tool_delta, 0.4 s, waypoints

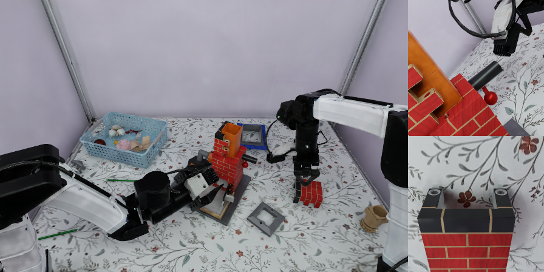R 312 568 506, 20 98 -5, 26 0 97, 92. L 20 501 428, 78 6 62, 50 53 -68, 61. Camera 678, 0 64 77, 100 1 0

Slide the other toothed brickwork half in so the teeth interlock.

R493499512500495499501 L500500500500500500501
